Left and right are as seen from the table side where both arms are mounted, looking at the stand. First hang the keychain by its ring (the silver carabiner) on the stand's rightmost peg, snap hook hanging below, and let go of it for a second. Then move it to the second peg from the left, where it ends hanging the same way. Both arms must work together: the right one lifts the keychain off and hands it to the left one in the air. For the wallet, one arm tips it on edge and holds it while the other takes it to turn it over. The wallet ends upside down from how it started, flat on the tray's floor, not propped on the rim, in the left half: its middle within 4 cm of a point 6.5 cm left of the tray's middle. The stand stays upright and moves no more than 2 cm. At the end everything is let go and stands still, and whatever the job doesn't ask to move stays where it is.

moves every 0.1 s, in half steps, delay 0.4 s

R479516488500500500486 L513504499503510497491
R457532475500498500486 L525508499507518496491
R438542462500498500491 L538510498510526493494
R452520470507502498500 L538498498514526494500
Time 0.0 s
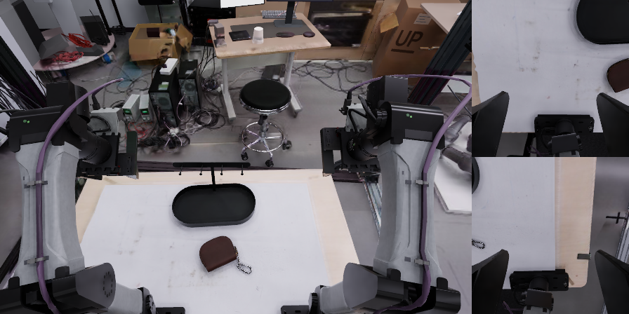C549 R565626346500588548600500499087 L427626343499586551600500503087

R460516474511504499487 L542488499521530493491
R458526478509506498487 L546490499521532491491
R448540471505504497492 L551496498520536489495
R460528478507504498500 L544494500517532490500
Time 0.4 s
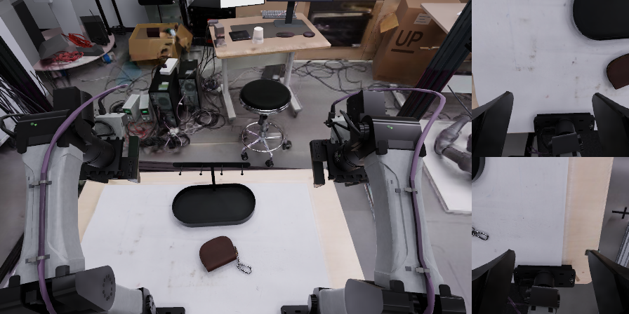C549 R557633342497590544600502504074 L429629343503587549600498498078

R464528481509506498487 L545492502519532491492
R462532481508506500487 L547494503521534491492
R450542471506504500492 L554496499522538490494
R462530479506504500500 L546490501519532491500
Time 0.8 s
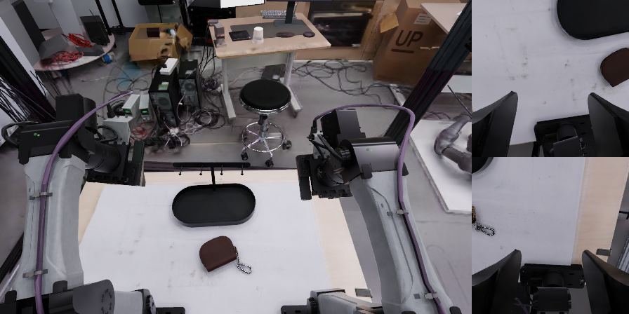C549 R548639336496590543600501507062 L433630342511584553599495486070

R466532482508506500487 L546490501520534489491
R463536483508506500487 L548492501522534490491
R453548476506504500492 L553496496522538490495
R463534483506504500500 L547490497519532491500
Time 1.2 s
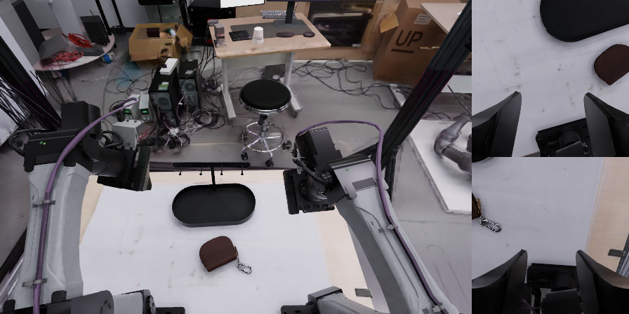C549 R540647331495590542599500510049 L438632341521581554596493473062

R466534486508506502490 L548488499522534490491
R463538485508506502490 L550492500522534490491
R454550479506502502494 L555496497520538487494
R465538486506504502500 L547490497520532489500
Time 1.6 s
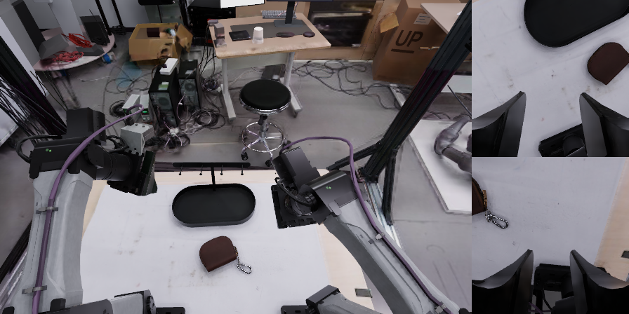C549 R533655326495591541599499514037 L443634341531578555592491461053

R466540488508504502494 L546488499520532489492
R462544489508504502494 L549490497522534488492
R454556481506500502500 L555492495522538488495
R464542488 L547490495520534489500
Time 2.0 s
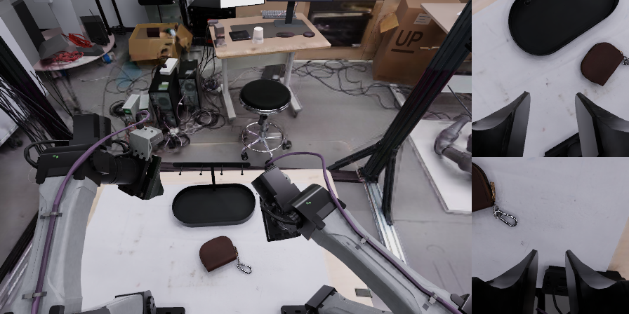C549 R526663322494591540599499517028 L448635341541574554585489449044

R463546492504504501500 L547488495520534487491
R459550490504502501500 L550490493520536487491
R453564482502498501500 L555494491521538485495
R464550488 L548488491520532487500
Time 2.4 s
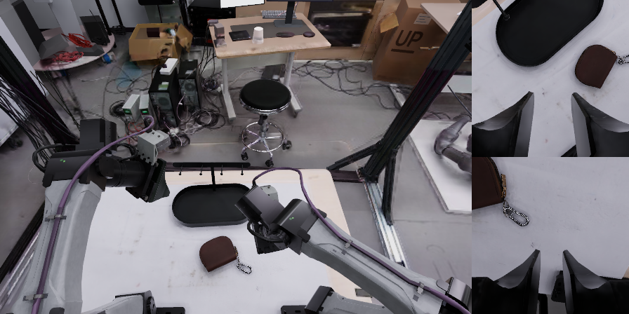C549 R519671317492591540598500520022 L453637340550570551578489438037

R462548489506502502500 L548486491520532487495
R457550490506500502500 L550486491522534488495
R453564482504498501500 L555490489523538486500
R466552488 L544490490518532487500
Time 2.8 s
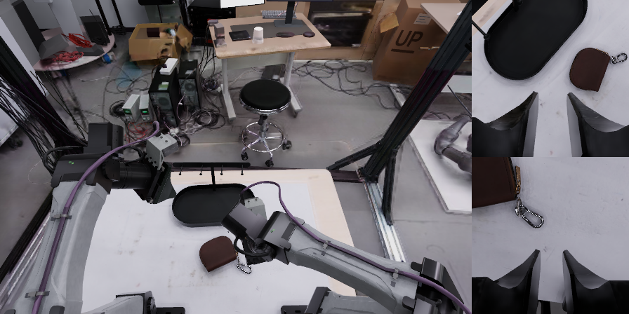C549 R513680314491592538597499524022 L458639340559565547569489428028

R479526500505504504500 L553490488521538483500
R489506509507504504500 L563492489524546482500
R497500510506504502500 L571498485524552480500
R505502505505504497500 L568498488524550480500
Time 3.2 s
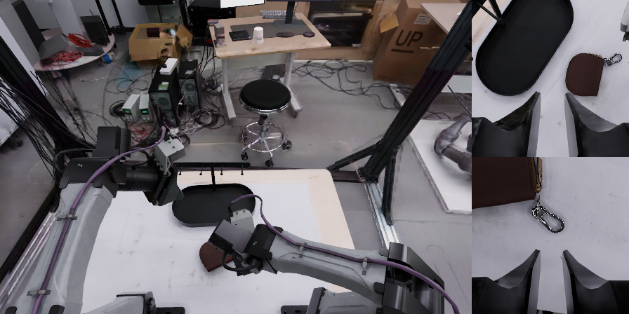C549 R506690310491593537596499527022 L463640340567561542559491420024

R507502504504504495500 L559498492522544481500
R509502505504504495500 L543496494515532485500
R508502502 L538494492512526487500
R506502500 L534494491510524486500
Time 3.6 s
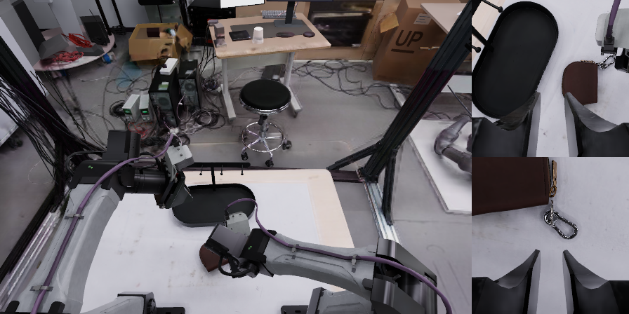C549 R503691310488592538596502527022 L470641338577554534543495410024

R507502498 L536496490510526486500
R507502498 L534500491508524486500
R507502498 L534500489508524488500
R505502497 L532498488508524488500
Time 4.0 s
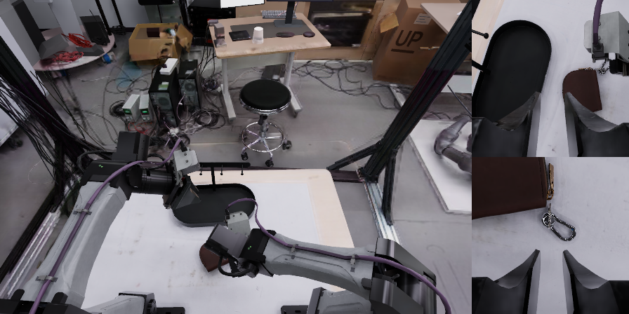C549 R504691310489591539597501525022 L475642338583550526530500405024

R502502499 L530496490506522487500
L524494490503516488500
L518492488503512488500
L516490488503510490500
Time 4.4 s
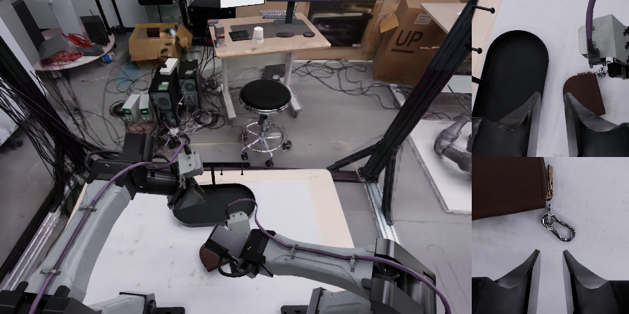C549 R504691311489591540597500525022 L478643338586547521522503403024

L516492488501510490500
L514490487501510490500
L512492489500508492500
L509496492500504494500
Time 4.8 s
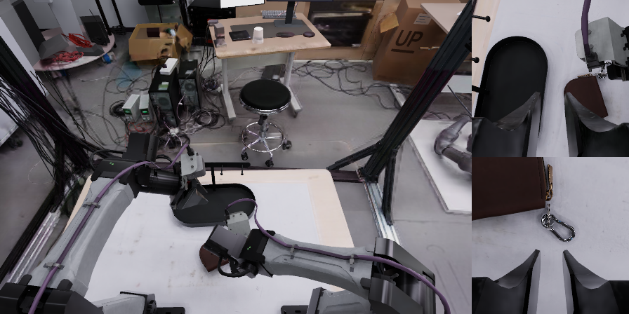C549 R504692311490591540597500525022 L479644338587546518518504402024

L504500493
hold
hold
L500496500
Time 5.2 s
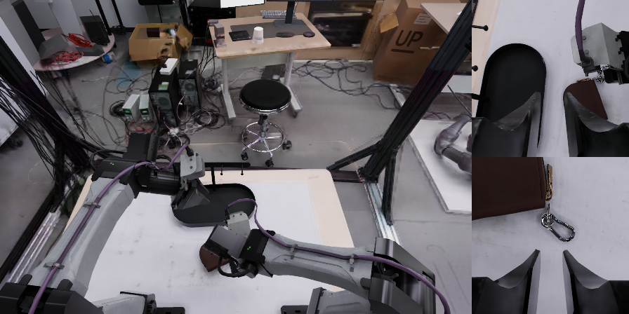C549 R504692311490591540597500525022 L481643337589543516515505401024

L499496502
hold
hold
hold
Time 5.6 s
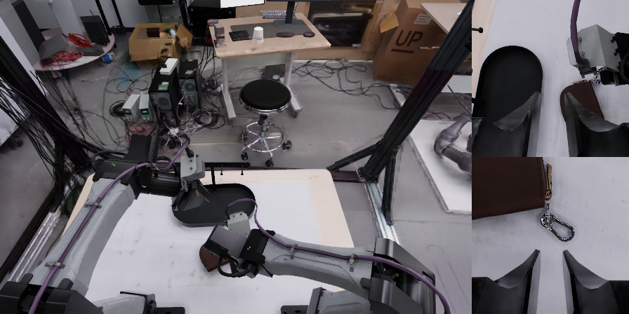C549 R504692311490591540597500525022 L481643336590542515514504401024

R497514503
R494528507500504500500
R491528508
R487526511
R481518517504504509500
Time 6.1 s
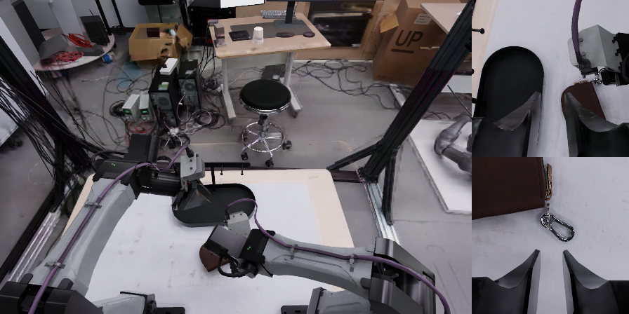C549 R504692311490591540597500525022 L481643337590541515514504401024

R481518517504504509500
R483514516504504509500
R483512516504502507500
R485512516504502507500
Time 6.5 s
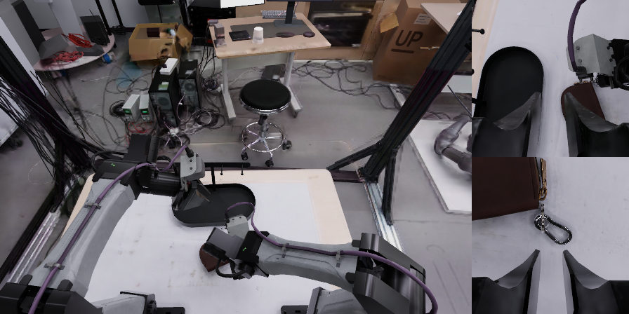C549 R505696310494592538597496525022 L481643336590541515514504401024

R485514516504502507500
R489516518502502507500
R487510515502500507500
R488504513502500507500
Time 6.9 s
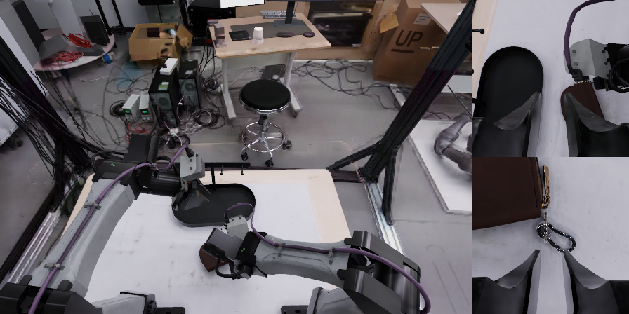C549 R504699311493592538597497524022 L481643336590541515515504401024

R487500509502498507500
R490500507503498505500
R490500507
R490500507
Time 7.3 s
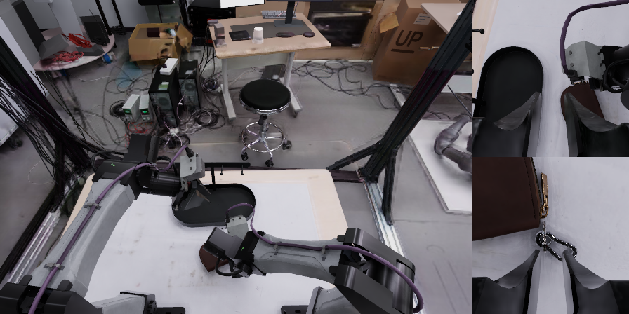C549 R504701312494592539597497522022 L481643336590541515515504401024

R492500506
R495500503
hold
hold
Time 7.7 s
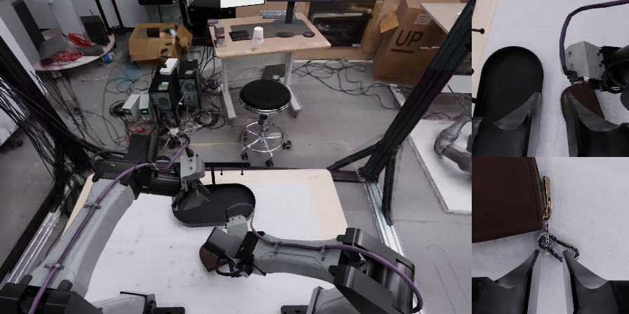C549 R503701313493592539597498523022 L481643336590541515515504401024

hold
R500500500499500502478
R500500500499500502478
R500500500500500500490
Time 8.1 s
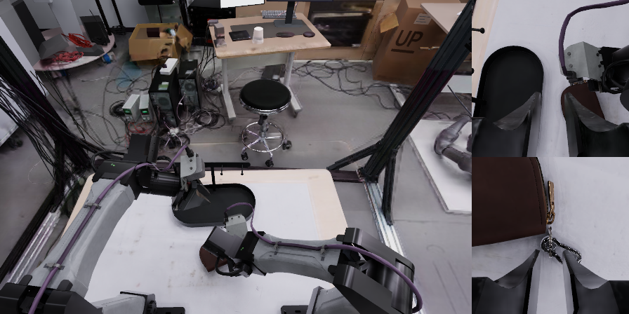C549 R502701313491591540597499523022 L481643337590542515515504401024

hold
hold
hold
R500468500
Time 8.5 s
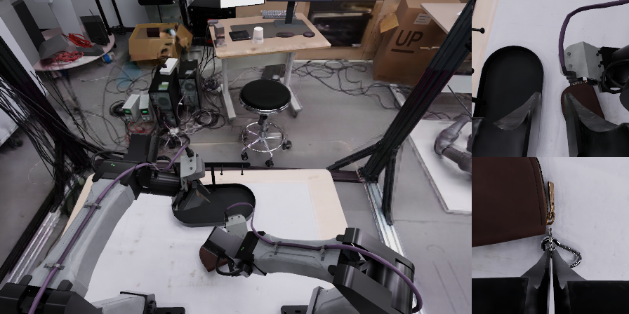C549 R502701313491591540597499523002 L481643337590542515515504401024

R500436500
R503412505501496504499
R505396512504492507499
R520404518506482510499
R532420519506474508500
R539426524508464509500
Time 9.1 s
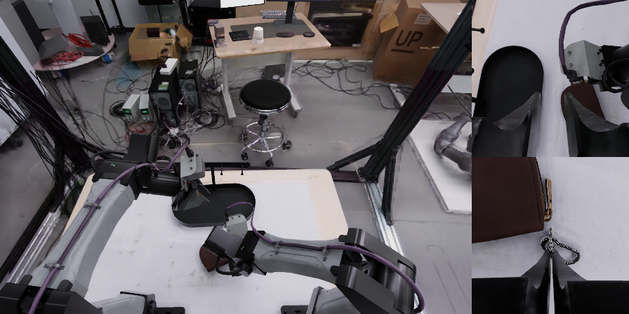C549 R503698313491591540597499524002 L481643337590542515515504401024

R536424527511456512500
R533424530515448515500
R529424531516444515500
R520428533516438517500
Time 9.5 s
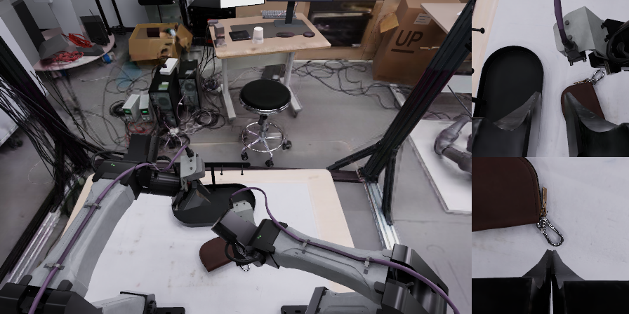C549 R506686318483589542596504529000 L481643337590542515515504401024

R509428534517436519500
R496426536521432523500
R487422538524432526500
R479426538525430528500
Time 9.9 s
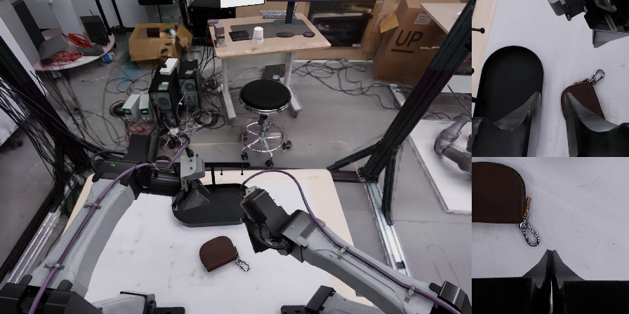C549 R513676325470585544589509545000 L481643337590542515515504401024

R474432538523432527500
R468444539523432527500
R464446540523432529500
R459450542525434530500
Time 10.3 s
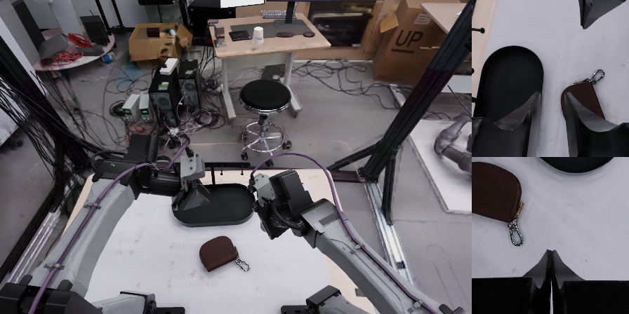C549 R517670333453579540575512565000 L481643337590542515515504401024

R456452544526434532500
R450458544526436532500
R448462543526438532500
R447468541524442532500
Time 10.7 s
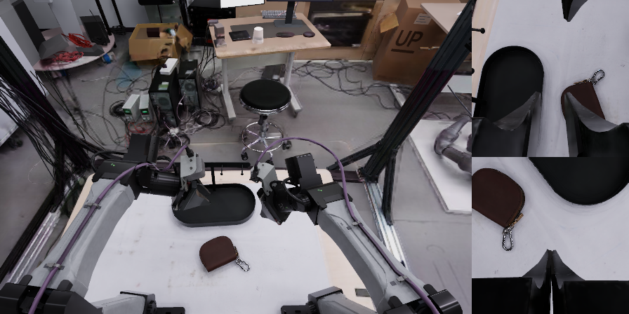C549 R516666341436570530554514583000 L481643337590542515515504401024

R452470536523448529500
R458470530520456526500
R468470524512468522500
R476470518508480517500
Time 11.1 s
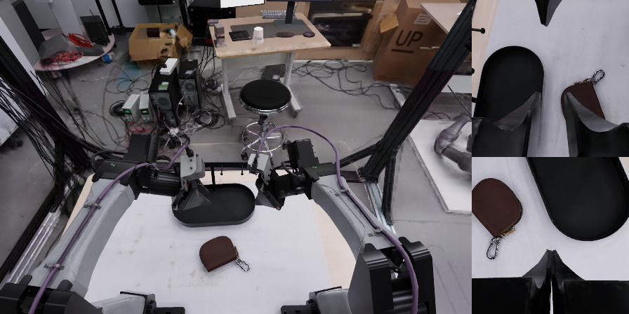C549 R510665349422560516528511596000 L481643337590542515515504401024

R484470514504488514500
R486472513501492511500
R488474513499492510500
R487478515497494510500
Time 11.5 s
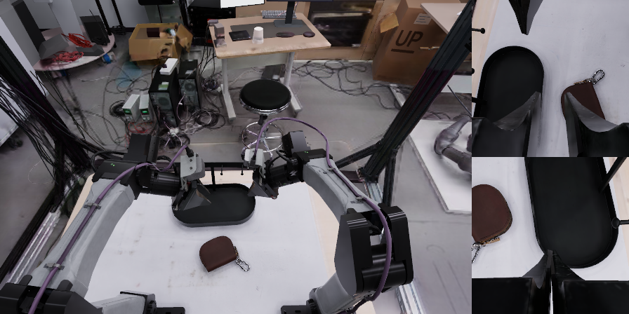C549 R505665356415553505509504600000 L481643337590542515515504401024

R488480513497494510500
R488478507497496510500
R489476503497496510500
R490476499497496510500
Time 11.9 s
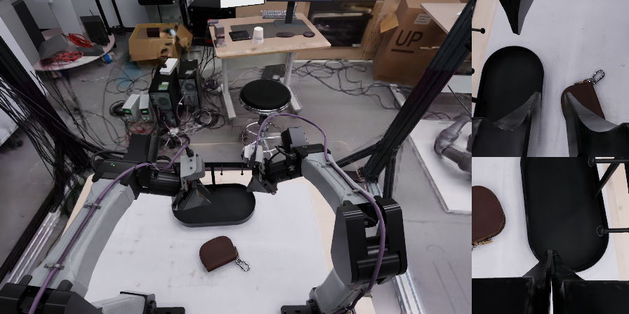C549 R505664359414551504506501600000 L481643337590542515515504401024

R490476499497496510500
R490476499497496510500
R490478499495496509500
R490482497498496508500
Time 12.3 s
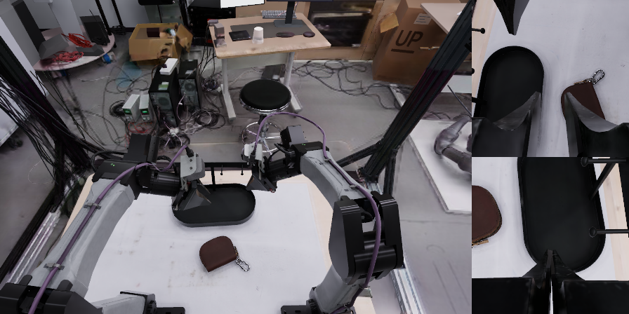C549 R504664361414551504505501600000 L481643337590542515515504401024

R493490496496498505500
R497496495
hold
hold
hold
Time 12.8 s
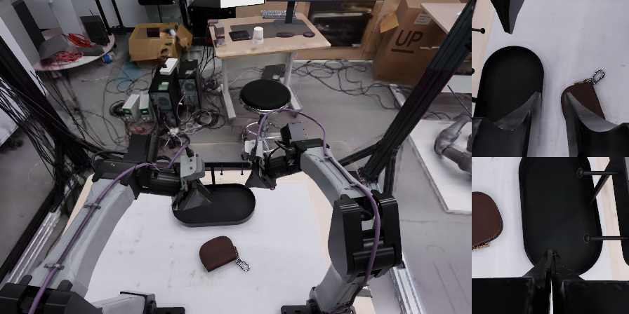C549 R503662361413548503504502600000 L481643337590542515515504401024

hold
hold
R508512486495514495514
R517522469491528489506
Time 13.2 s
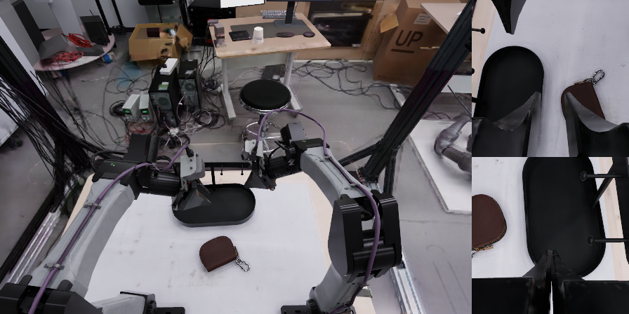C549 R503661360412548502504503600000 L481643337590542515515504401024

R524532453488540484500
R526526453491548481500
R522520465495550482505
R519526468493552479505
R516532471491554479505
R516534471491556479500
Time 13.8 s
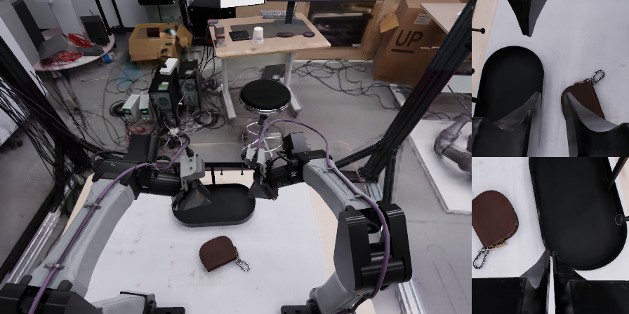C549 R506666354415552507515512598003 L481643337590542515515504401024

R516534473493558479500
R518532474493560479500
R515532477493560479500
R514532479493562481500
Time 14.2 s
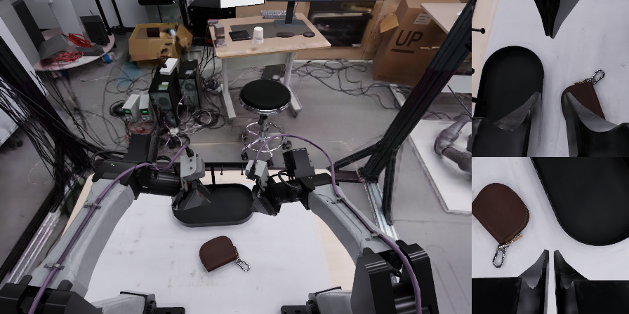C549 R508670345423561519536517592005 L481643337590542515515504401024

R512534479495564482506
R510534478495566482506
R508532479497566480505
R507530481497568480500
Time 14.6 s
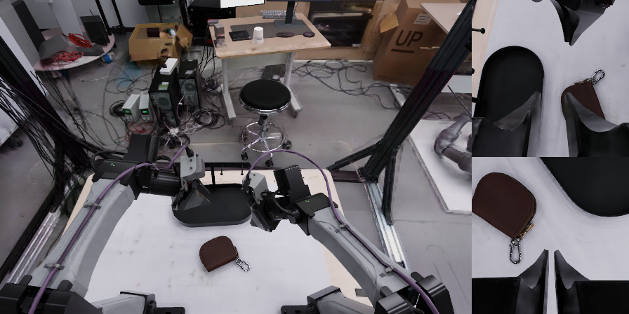C549 R509675336435571529556519580006 L481643337590542515515504401024

R508534479497568480500
R510536478495570480500
R511542476493570479500
R509544476494570477500
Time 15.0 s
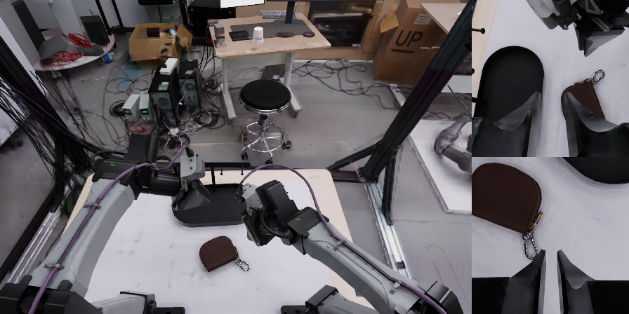C549 R508680328450579535574517565012 L481643337590542515515504401024

R504534480497568480500
R497520489502562484500
R494506498507554490500
R502498509510542494500
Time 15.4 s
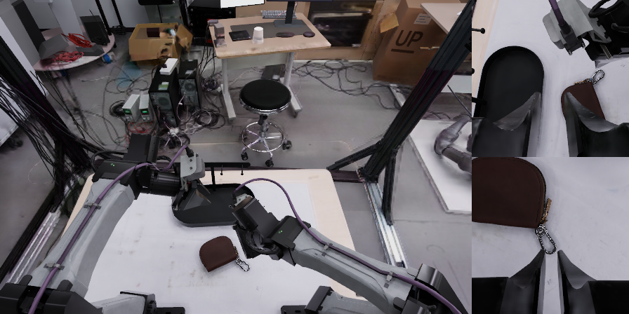C549 R506686320468587538589513545012 L481643337590542515515504401024

R504498509510534494500
R504500509510530493500
R498502506511526491500
R499502504510524493500
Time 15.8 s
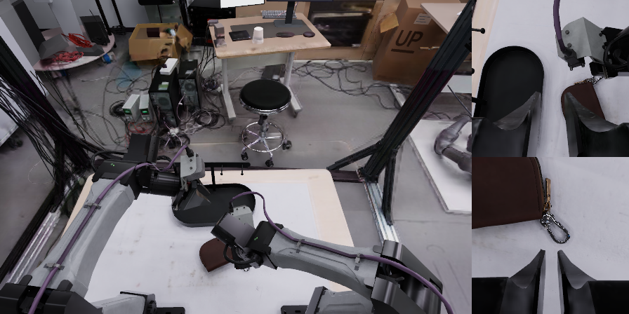C549 R504691314485592537597506523012 L481643337590542515515504401024

R503500505510522493500
R503500505510522493500
R502500507510520493500
R506498510512516493500
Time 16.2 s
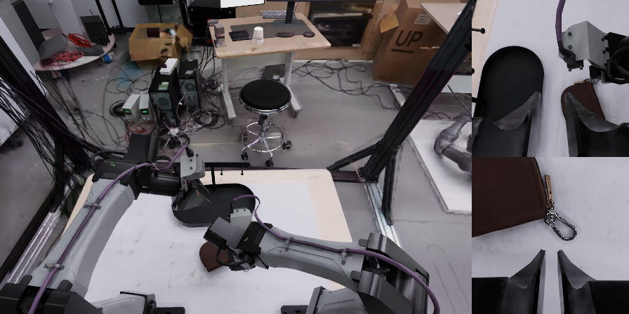C549 R502692312492593537599504512012 L481643337590542515515504401024

R511496513514512494500
R512494516516508494500
R510494517516506494500
R510494517514504496500
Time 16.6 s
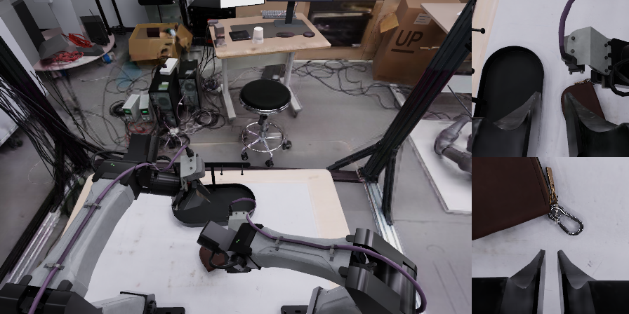C549 R501693311496594535600502505012 L481643337590542515515504401024

R510494517514504496500
R510494515512504495500
R509494513511502497500
R506496508507502498500
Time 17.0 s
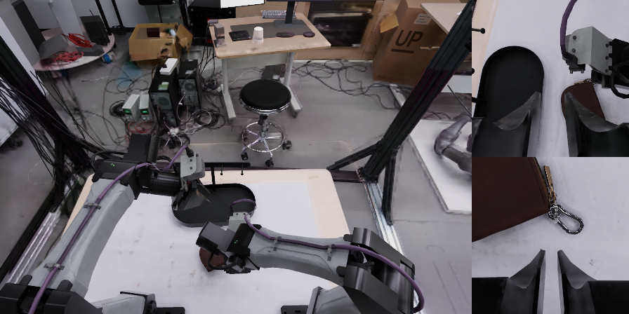C549 R501693310497593536600502502012 L481643337590542515515504401024

R503496505
hold
hold
hold
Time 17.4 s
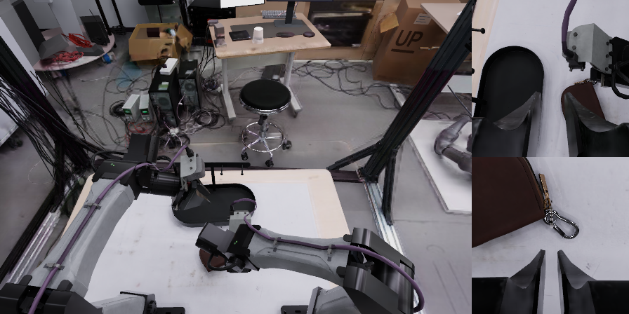C549 R502693312500592540600500501012 L481643337590542515515504401024

hold
R499510504499496502500
R498520508
R497528512499494502500
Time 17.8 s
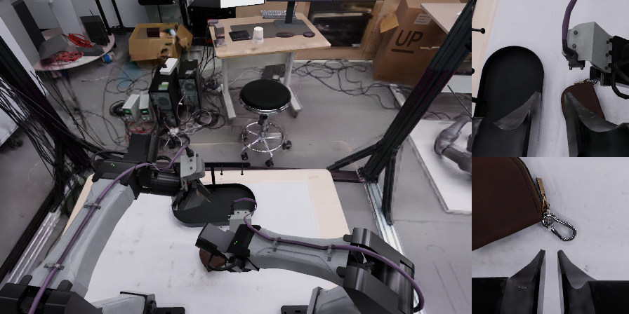C549 R502693313501591541600499501012 L481643337590542515515504401024

R499536510500492500500
R502534509498494499500
R502534509497494497500
R502534509
R502536507
R505538505
R505538505
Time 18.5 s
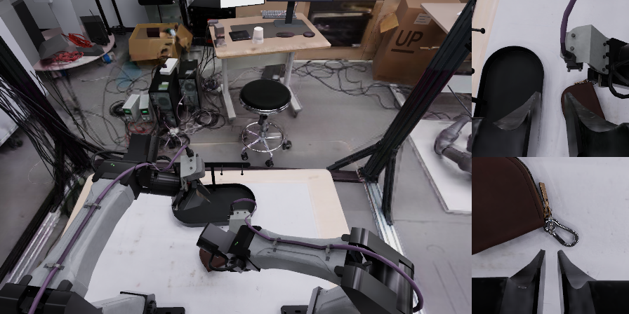C549 R502694314499591542600500502012 L481643337590542515515504401024

R505538505
R503534505
R504528501
R502524499
